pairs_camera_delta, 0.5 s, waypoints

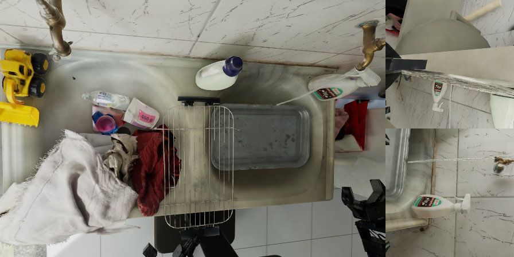R 532 161 665, -19 -96 19, 96 -15 22, 107. L 24 373 745, 59 -76 27, 19 -20 -96, 9. Camera 717, 21 2 -98

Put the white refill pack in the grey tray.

L: position x=+0 y=+1 z=+3 rotation rx=-0.1 ry=-0.5 rz=+0.4 grip=+27
